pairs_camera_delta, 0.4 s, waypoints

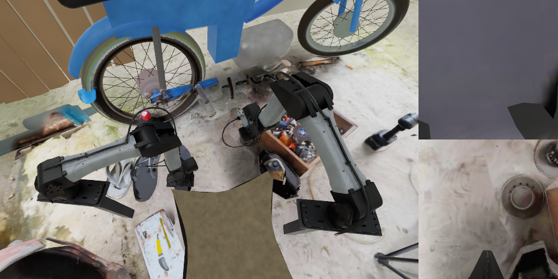R 180 -26 958, -13 14 98, 91 -38 18, 0. L -145 240 1027, 3 52 85, 100 -1 -3, 92. Camera 1042, -4 -50 -87

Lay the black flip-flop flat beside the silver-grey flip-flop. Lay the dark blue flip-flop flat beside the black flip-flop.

L: position x=-48 y=+10 z=-12 rotation rx=+1.2 ry=+6.2 rz=+9.5 grip=-31
